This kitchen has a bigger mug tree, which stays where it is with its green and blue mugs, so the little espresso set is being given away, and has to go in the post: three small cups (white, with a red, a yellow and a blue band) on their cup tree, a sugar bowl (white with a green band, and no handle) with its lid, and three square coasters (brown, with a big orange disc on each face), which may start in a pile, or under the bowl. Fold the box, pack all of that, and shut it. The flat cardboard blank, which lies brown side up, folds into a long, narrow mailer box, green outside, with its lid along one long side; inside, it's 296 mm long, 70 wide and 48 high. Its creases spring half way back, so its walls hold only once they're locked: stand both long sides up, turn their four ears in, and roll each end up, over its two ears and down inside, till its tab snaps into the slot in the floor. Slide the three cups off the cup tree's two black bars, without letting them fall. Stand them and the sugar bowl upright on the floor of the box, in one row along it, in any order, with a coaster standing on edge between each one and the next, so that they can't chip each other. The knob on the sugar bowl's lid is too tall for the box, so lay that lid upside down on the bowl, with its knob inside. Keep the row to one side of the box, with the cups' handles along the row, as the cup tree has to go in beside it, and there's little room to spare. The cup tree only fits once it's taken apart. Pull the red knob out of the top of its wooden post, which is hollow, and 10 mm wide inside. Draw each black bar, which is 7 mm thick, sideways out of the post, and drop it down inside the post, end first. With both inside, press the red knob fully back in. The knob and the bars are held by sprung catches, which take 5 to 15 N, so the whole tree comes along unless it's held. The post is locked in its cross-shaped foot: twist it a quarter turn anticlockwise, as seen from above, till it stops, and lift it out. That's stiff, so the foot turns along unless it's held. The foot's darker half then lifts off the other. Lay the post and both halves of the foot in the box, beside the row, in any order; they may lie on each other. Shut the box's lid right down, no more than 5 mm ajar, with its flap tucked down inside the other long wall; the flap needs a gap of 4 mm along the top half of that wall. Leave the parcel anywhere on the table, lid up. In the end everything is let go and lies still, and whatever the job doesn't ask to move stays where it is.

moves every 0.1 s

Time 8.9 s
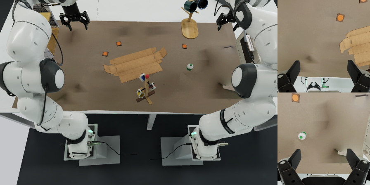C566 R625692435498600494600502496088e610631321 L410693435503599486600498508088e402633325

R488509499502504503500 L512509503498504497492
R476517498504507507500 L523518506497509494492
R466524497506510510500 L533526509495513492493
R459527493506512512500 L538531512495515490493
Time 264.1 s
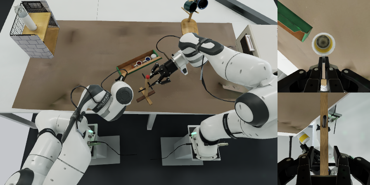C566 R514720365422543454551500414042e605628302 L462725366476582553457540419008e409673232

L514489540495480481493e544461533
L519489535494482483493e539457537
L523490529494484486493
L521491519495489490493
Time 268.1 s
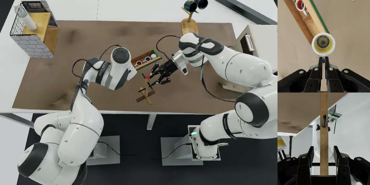C566 R514720365422543454551500414042e605628302 L469719386487592536500536407007e429654253

L503481536492489490493
L508487542489488487493
L510494536489490488493
L512508535488488486493
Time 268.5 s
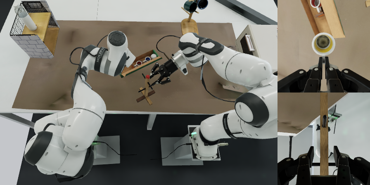C566 R514720365422543454551500414042e605628302 L467714397490595530514531406007e434649263

L514522534487487485493
L515536529486485486493e493467566
L517544526487485485493e491470566
L518538521490489486493
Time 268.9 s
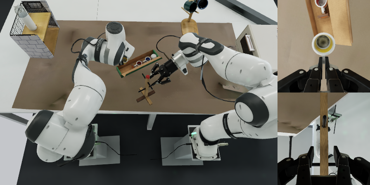C566 R515720365422543454551500414042e605628302 L467723404494598518532519407007e435642278

L517539519490489486493
L517540519490488486493
L516533517492489488493
L517534516492490488493
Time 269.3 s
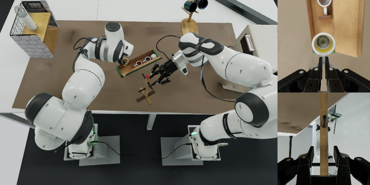C566 R515720365422543454551500414042e605628302 L467734407499600509543509410007e433638290

L517533514493491489493
L516532511495494490493
L515530509497497492493
L514520506498499493493
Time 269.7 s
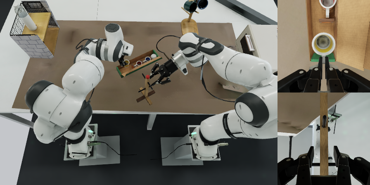C566 R515720365422543454551500414042e605628302 L469743410503600505549503413007e432636299

L511512504499499494493
L508507503500500496493
L507504504501500496493
L506512503501500497493
